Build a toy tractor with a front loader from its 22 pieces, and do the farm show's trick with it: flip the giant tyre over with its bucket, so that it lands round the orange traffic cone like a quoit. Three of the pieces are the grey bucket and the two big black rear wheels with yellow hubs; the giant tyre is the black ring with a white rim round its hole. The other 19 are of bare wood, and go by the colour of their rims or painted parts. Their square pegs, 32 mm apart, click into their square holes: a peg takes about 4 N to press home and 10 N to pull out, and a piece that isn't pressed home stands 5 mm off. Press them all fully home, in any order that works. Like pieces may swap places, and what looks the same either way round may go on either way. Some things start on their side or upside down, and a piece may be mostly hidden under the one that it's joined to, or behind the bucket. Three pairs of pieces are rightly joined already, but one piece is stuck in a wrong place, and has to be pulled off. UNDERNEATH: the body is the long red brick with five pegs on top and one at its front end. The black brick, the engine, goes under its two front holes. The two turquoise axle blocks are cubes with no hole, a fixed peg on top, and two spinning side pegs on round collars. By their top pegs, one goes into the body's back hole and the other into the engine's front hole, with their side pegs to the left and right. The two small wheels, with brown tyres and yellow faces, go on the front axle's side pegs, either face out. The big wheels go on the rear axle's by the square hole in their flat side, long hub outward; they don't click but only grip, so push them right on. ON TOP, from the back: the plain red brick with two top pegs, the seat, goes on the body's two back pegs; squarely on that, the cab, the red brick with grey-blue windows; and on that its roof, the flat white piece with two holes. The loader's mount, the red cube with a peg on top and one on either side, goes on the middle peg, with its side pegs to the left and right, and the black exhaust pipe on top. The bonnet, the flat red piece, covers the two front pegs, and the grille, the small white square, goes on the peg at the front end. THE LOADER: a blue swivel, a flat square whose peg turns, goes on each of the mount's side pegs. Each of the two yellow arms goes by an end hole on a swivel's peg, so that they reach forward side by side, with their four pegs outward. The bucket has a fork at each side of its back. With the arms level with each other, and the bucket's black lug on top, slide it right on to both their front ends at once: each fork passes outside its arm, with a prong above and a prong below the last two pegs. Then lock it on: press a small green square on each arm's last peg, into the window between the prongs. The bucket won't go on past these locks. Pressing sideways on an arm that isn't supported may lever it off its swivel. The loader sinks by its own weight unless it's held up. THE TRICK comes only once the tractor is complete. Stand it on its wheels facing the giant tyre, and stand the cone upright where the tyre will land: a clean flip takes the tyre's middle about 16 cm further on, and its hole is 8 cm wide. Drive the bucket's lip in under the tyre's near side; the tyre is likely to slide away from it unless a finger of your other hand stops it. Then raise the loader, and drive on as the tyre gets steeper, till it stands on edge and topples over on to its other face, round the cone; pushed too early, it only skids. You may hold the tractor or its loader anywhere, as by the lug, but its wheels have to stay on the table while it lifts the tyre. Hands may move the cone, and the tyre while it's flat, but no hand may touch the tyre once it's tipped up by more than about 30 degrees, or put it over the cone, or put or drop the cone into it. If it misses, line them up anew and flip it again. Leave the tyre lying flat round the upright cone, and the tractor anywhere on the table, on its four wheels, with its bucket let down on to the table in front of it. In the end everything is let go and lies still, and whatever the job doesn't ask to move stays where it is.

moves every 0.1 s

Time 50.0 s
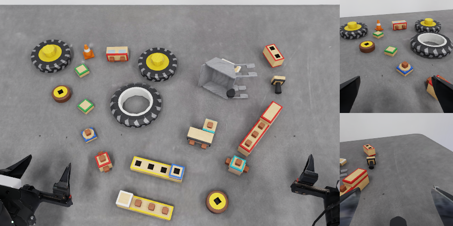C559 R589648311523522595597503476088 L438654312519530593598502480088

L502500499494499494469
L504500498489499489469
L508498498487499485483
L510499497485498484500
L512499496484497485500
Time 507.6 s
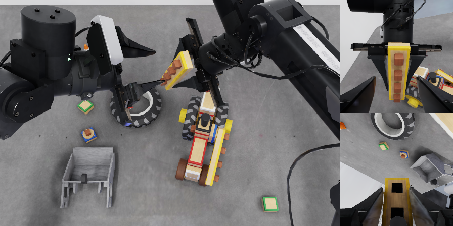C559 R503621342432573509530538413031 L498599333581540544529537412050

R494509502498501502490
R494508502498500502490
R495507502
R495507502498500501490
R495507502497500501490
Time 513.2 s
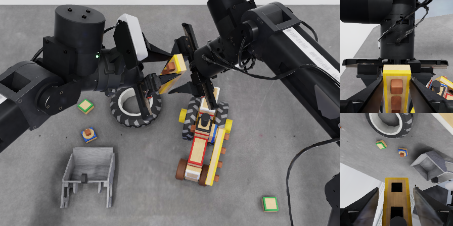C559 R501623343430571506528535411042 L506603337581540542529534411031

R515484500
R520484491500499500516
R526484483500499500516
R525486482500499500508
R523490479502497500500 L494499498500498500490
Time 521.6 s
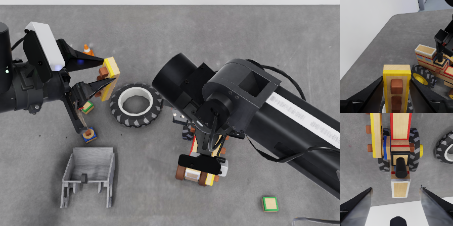C559 R522625325512586550403499525057 L478598330573540555544534417031

R500507505
R500508505
R500508505
R500507503
R500506501
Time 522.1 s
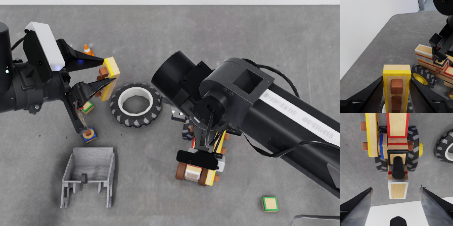C559 R522627328512586550403499525057 L478598330573540555544534417031

R501504500
R501504499
R501504498
R501504499
R501503499
R501502498
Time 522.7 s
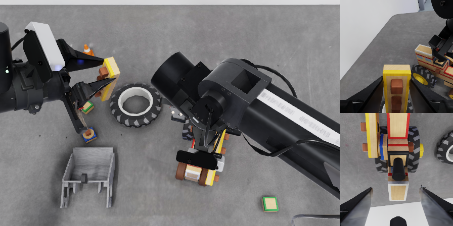C559 R522628328513586550403500525057 L478598330573540555544534417031

R500501499
hold
hold
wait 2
R500504505
R499510509
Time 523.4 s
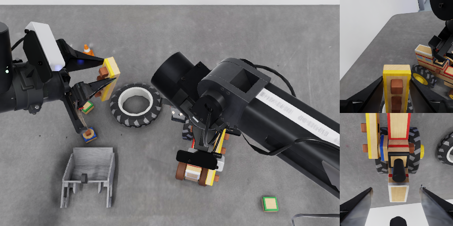C559 R522629328513586549403500526057 L478598330573540555544534417031

R500517513
R501520513
R501516511
R499513509
R499511508
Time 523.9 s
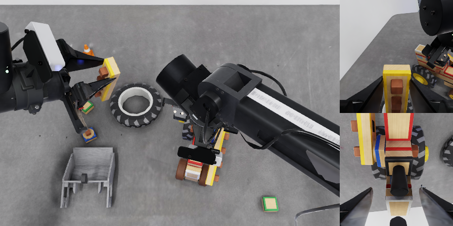C559 R523637333513586549403500526057 L478598330573540555544534417031

R500510506
R500508505
R500507505
R500507505
R500507505
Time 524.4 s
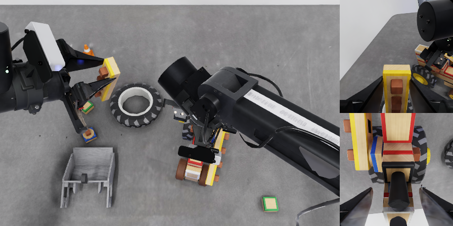C559 R523640335513586549403500526057 L478598330573540555544534417031

R500507505
R500505503
R500503502500499500460
R500501501500499500460
R500501501500500500460
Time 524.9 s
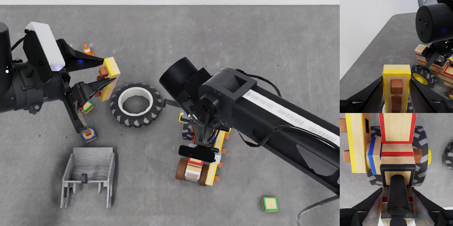C559 R524642336513586549403500525031 L478598330573540555544534417031

R500501500500500500470
R500500500500500500470
R500501500500500500470
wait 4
L496506500495497504490
L492512500489493508490
L485522501486491511490
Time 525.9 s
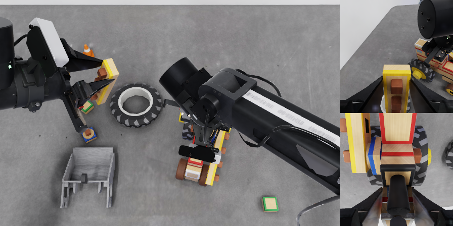C559 R524642336513586549403500525031 L477599330570546555545532417031

L481528501485491513490
L479533501485492513490
L478533501485492513490
L477534502486493514490
L476534502486494514490
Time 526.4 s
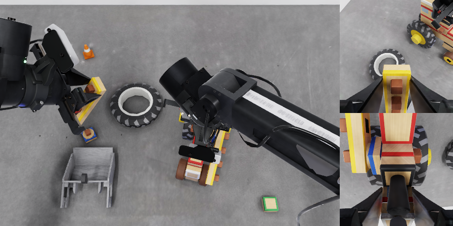C559 R524642336513586549403500525031 L468613331551571549550521416031

L476535501486495515490
L477535501487495515490
L484523500492497510490
L484522500492497509490
L482528501489497511490
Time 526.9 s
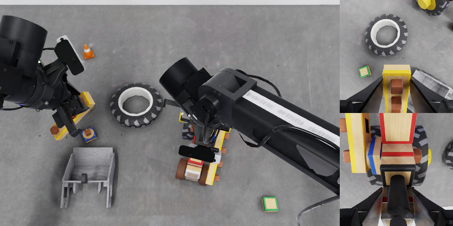C559 R524642336513586549403500525031 L459628332531588536553515416031

L485524500491498510490
L484524500491499510490
L482528501490498512490
L485524500491498510490
L485523499491499510490
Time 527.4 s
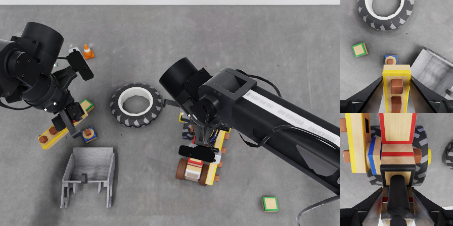C559 R524642336513586549403500525031 L452640333516596523553511416031

L483528500489499512490
L486524500491499510490
L486524499490500511490
L484529501488500513490
L487524499490500510490
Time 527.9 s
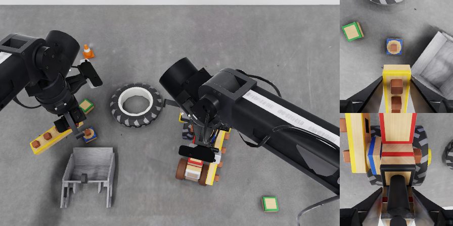C559 R524642336513586549403500525031 L447651335500600509553508416031

L490522499491501510490
L491523500490501510490
L491524499490501510490
L494518498491501509490
L497515499492501508490
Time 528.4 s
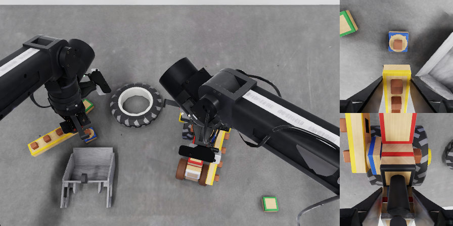C559 R524642336513586549403500525031 L444662336486599497551504414031

L497515498492501507490
L497513497493501506490
L497508497495501505490
L498507497496500504490
L500506497496500503490
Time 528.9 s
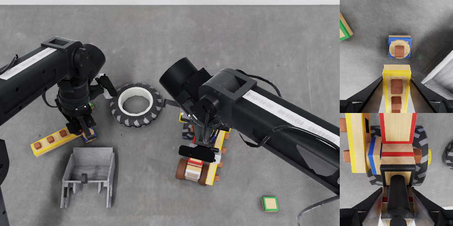C559 R524642336513586549403500525031 L444667338480598491550503413031

L501507497496500502490
L501507497497501502490
L500506497497501502490
L499504497498500502490
L498503497
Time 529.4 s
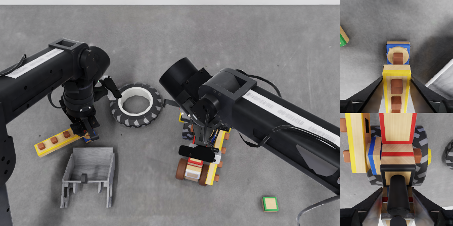C559 R524642336513586549403500525031 L446669338479597490550502413031

L497502497
L497502496
L498502496
L497502496
L498501496
L498501496
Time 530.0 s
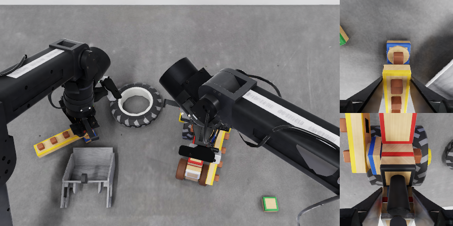C559 R524642336513586549403500525031 L445669337478597489550502413031

L499500498
hold
hold
hold
hold
L504500502500499500490
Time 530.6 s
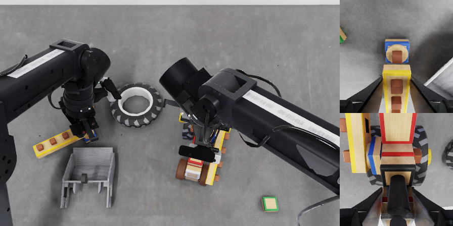C559 R524642336513586549403500525031 L445669337478597488550501413031

L506500503500497500490
L506500503500496500490
L506500502499496500490
L507500502499496500490
L508500502499496499490
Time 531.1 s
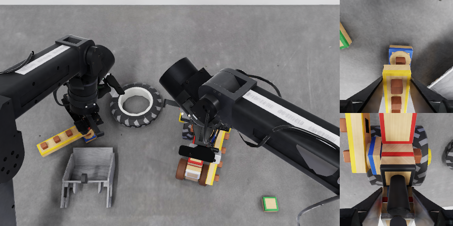C559 R524642336513586549403500525031 L447669339477596487554502416031

L506500501
L504501500
L502502499
L501502499
hold
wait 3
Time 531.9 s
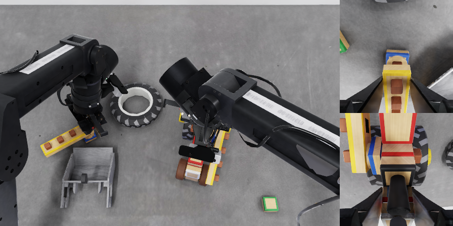C559 R524642336513586549403500525031 L449669339478597486555501417031

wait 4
L500500501
L501500501
L501501500
L501503500
L501504500
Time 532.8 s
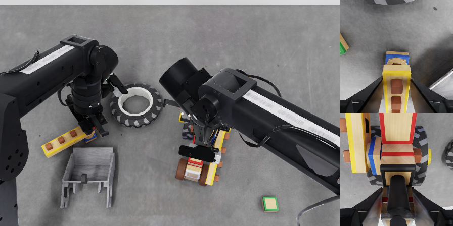C559 R524642336513586549403500525031 L449670339478597486556501417031

L500504500
L500503500
hold
hold
hold
L501504500
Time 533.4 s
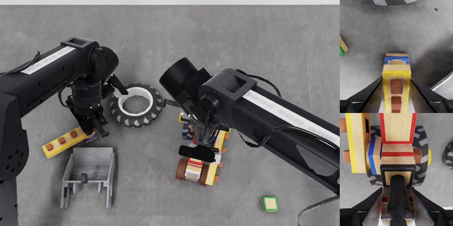C559 R524642336513586549403500525031 L449671339479597486556501417031

L502508500
L502506501
L502506501
L502509501
L502509501
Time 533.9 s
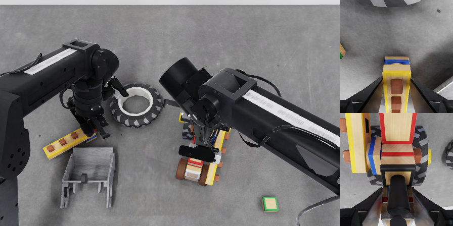C559 R524642336513586549403500525031 L449673339478597486556501417031

L502507501
L502506500
L501504500
L501502500
L501501500
L500500499
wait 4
R500492500 L500492500
R500485500500499501490 L500484499
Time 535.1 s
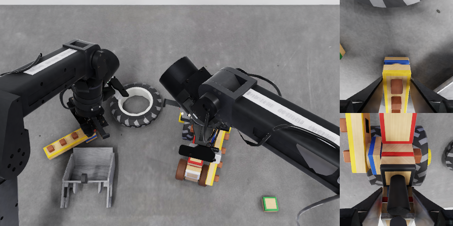C559 R523642336512587547403500525031 L449672339479597486556500417031

R499483499499495505490 L501471498
R499481501501491508490 L502462497
R498481504503491509490 L502466496
R495481505505489510490 L505467492502494496490
R495481505507487512490 L508464491505488492490
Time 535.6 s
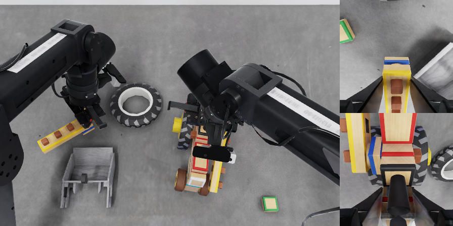C559 R523640332494592540401488512031 L450658338483598487559500420031

R496482506507491509490 L507473494505491493490
R494483506509490509490 L508477494504490492490
R494483506511487511490 L510477493504487490490
R493482505511484514490 L512473491505484487490
R491482506512483515490 L513474491505484486490
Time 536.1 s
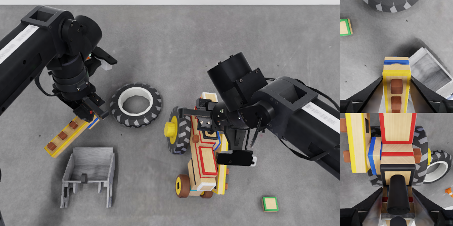C559 R522640330471587539404472492031 L455646334501600493574494433031

R491483507511489511490 L514478493504484485490
R493482509509496506490 L515479494504484485490
R495482510508500503490 L516480494504485484490
R497483511508501502490 L517481494503485484490
R498483511508501502490 L517482495502486483490
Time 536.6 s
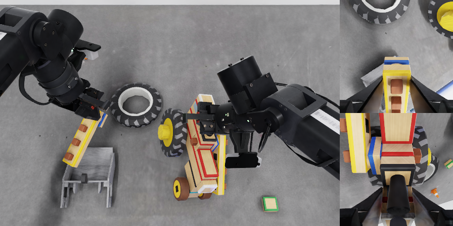C559 R521640329463585538407467485031 L461639330524597499584479450031

R498483511508501502490 L518483495501486482490
R499484510507501502490 L518484495500487482490
R499489507505501501490 L519484495500488482490
R500495504 L520485495499489481490
R501498502 L521485496498489480490
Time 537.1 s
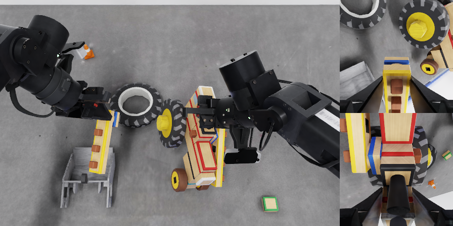C559 R520636332463582544407467483031 L470633326552585504582452470031

L522487496497490480490
L522487495496492480490
L523488495495493480490
L524488495495494480490
L526490496494496480490
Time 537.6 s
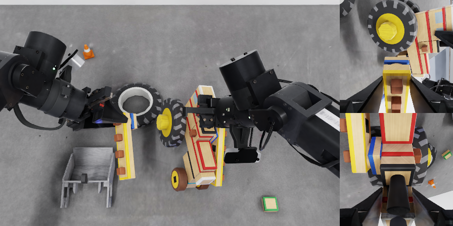C559 R520636332462582544407467483031 L480631322574567503566426488031

L527491496493497480490
L529494495492499480490
L530494496492500480490
L531497498493502482490
L530500499494503484490
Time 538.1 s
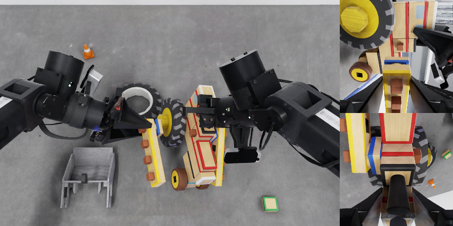C559 R520636332462582544407467483031 L494633318590543494543410503031

L520499501497502490490
L516498503499501494490
L516500504501501495490
L515503503500501496490
L513501502501501496490
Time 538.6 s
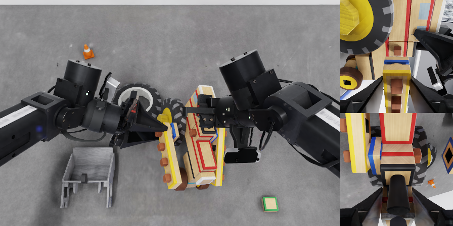C559 R520636332462582544407467483031 L501636318593536491536407507031

L509497502502500497490
L508497503
L508498504
L508500504
L509500504
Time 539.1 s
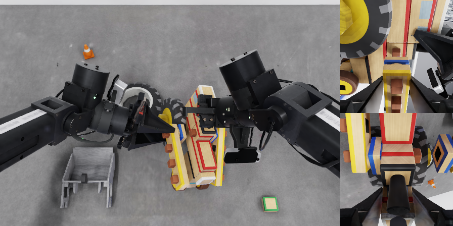C559 R520636332462582544407467483031 L505637318594534490535406508031

L509499505
L506498505
L503497504
L502496504503500499490
L502496504503500499490
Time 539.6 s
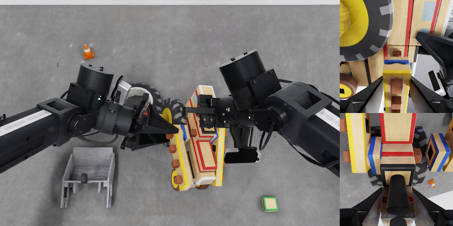C559 R520636332462582544407467483031 L506638318593534490535407508031

L502496504503500499490
L502495503503500499490
L501496502
L501498502
hold
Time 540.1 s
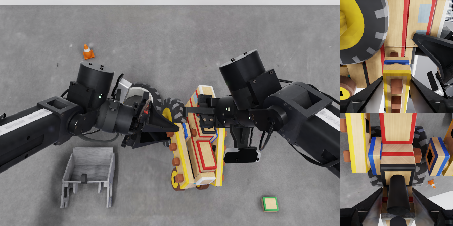C559 R520636332462582544407467483031 L506637319594533490534406506031

hold
hold
hold
L501503501
L502505501
L503505501
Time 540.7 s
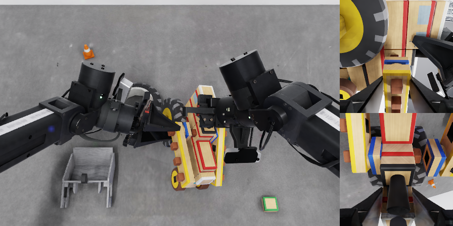C559 R520636332462582544407467483031 L507637319594533491534406505031

L503504500
L502503500
L500502500
hold
hold
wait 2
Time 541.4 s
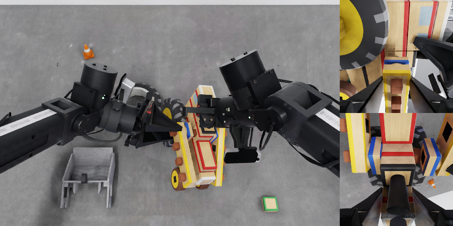C559 R520636332462582544407467483031 L508638319594533491534406505031

L500502499498500500490
L500502499497500500490
L501502500
L503501500
L504500500
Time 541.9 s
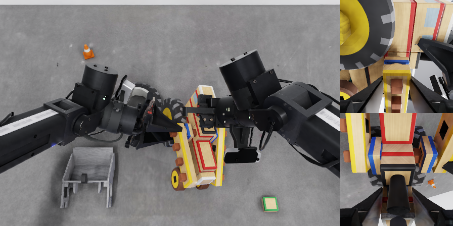C559 R520636332463582544407467483031 L508639320594534490534406508031

L504500500
R497499499500499501490 L504500501
R494497499500499503490 L503500501
R494497499500499503490 L502499501
R494497499500499503490 L502499500
R496499499500499502490 L501499500
R499500499500500501490
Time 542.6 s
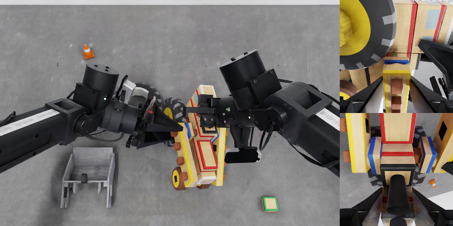C559 R521636332463582544407467483031 L508639320594533490534406508031

hold
hold
R498501499
R498501499
R498500500
R498500500
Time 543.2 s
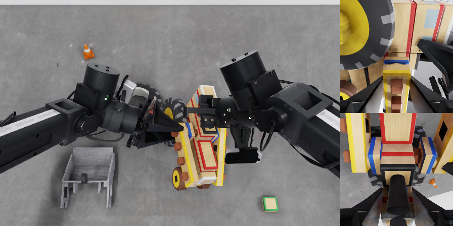C559 R521636332463582545407467483031 L509639320594533490534406508031

R498500500
R498500500
R498499499
R498499499
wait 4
L499499500
L498498499
L499496498
L501495497
L501497499
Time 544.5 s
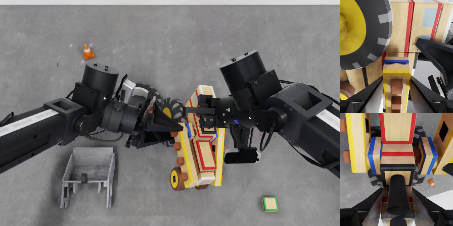C559 R520635332461581544408465483031 L509638319594533490534406508031

L501499500
R505502502 L501500501
R505502502
R503500501 L501500501
R500499501501501500490 L502501501
hold
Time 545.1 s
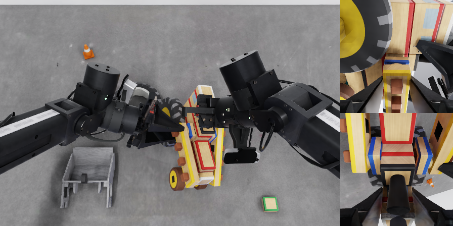C559 R520635332461581544408465483031 L509638320594533490534406508031

hold
R502501501500500499490 L500500501
R505503501500501498490 L499500501
R504503501
R504503501
R504502501
R504502501
R504502501
R504502501
R503502500
R502502500
